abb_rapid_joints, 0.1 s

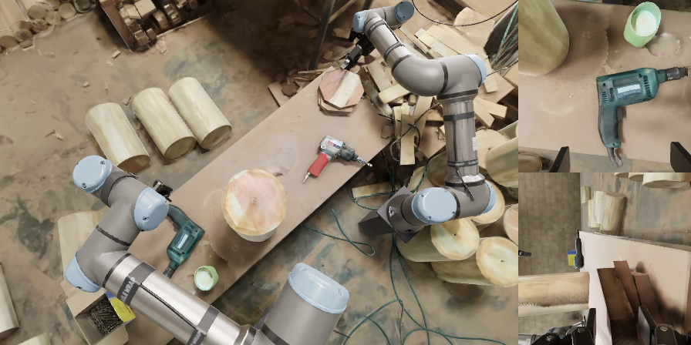R joints -119 -157 -44 -137 146 -72, 613 -563 56, -5 98 -21, 1 -21 -98, 42. L joints -71 -101 -78 -101 91 189, 537 363 323, -17 -3 -99, -15 99 0, 87. Camera 247 224 1224, 20 -17 -96, -65 -76 0
T_ROB_R: MoveAbsJ [-119.3,-156.8,-44.3,-137.3,145.7,-72.2], vmax, fine, tool0;
T_ROB_R: g_MoveTo 41.7;
T_ROB_L: MoveAbsJ [-71.5,-100.9,-77.6,-101.3,91.2,189.0], vmax, fine, tool0;
T_ROB_L: g_MoveTo 87.4;

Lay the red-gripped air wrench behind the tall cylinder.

T_ROB_R: MoveAbsJ [-119.0,-160.1,-37.2,-141.0,146.0,-71.9], vmax, fine, tool0;
T_ROB_R: g_MoveTo 42.4;
T_ROB_L: g_MoveTo 87.5;
